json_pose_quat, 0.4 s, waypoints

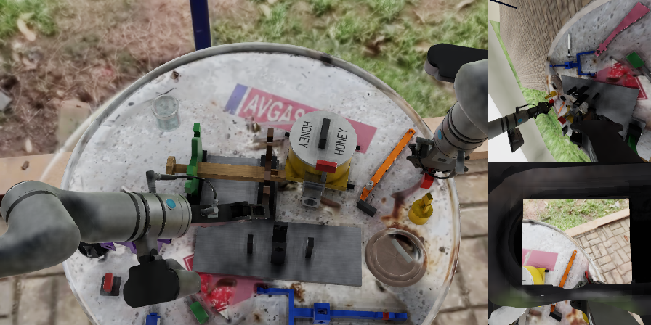R 496 -241 32, 24 -3 -97, -19 -98 -2, 5. L 382 33 79, 37 -67 -64, 14 72 -68, 28. Camera 12 29 846, 51 2 -86, 4 -100 0
{"right": {"position": [0.496, -0.241, 0.032], "rotation": [0.003, 0.988, -0.094, 0.122], "gripper": 0.005}, "left": {"position": [0.382, 0.033, 0.079], "rotation": [0.200, -0.003, 0.906, -0.372], "gripper": 0.028}}

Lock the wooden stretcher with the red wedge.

{"right": {"position": [0.466, -0.182, 0.080], "rotation": [-0.087, 0.945, -0.312, 0.047], "gripper": 0.000}, "left": {"position": [0.373, 0.025, 0.186], "rotation": [0.229, -0.097, 0.900, -0.357], "gripper": 0.039}}
